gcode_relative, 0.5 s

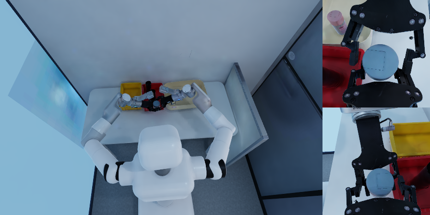R 494 30 193, 0 84 -54, 100 1 0, 70. L 494 39 161, 15 -81 -57, -98 -18 0, 48. Camera -145 1 1220, 51 0 -86, -2 -100 -2

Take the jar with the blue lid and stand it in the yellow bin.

T1 G91 G1 X8.5 Y-39.3 Z15.5 A0.1 B-0.1 C-2.7 S69.9
T2 G91 G1 X3.9 Y58.3 Z0.8 A-0.2 B0.1 C8.8 S34.8
